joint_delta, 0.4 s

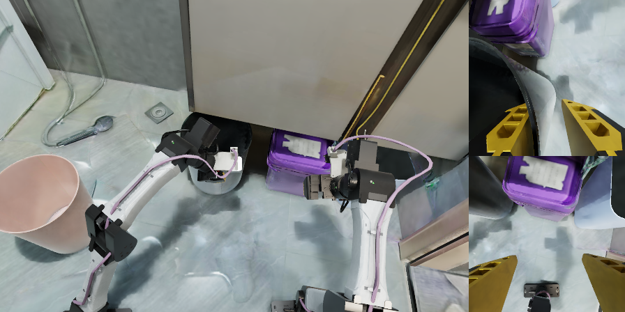R joints -12 76 97 -84 -5 -11, 270 -352 310, 47 -1 -89, 0 -100 1, 94. L joints -40 126 135 -67 15 53, 380 -64 233, 22 -53 -82, -96 4 -28, 33. Camera -111 -30 1010, 57 -8 -82, -5 -100 6

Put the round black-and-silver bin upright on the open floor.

L501514557441521492467
